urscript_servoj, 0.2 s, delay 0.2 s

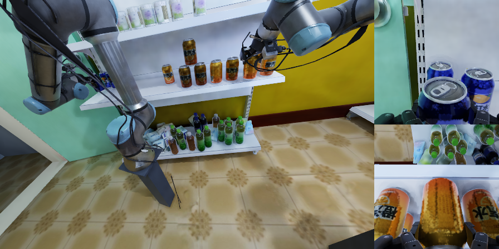R joints 131 -80 103 -156 -105 16, 480 5 811, 67 22 -71, -32 95 0, 67. L joints 8 -90 -129 -21 22 -122, 320 973 817, 89 31 -33, 33 -95 0, 67. Camera -261 41 997, 70 37 -61, 34 -92 -17
servoj([2.2793, -1.3926, 1.8035, -2.7261, -1.8410, 0.2796]) # right
rq_move(61) # right
servoj([0.1339, -1.5690, -2.2500, -0.3632, 0.3892, -2.1318]) # left
rq_move(61) # left

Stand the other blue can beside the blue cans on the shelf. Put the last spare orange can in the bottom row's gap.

servoj([2.2660, -1.3484, 1.7620, -2.7343, -1.8320, 0.2693]) # right
rq_move(179) # right
servoj([0.0890, -1.6259, -2.2337, -0.2355, 0.4150, -2.2274]) # left
rq_move(179) # left
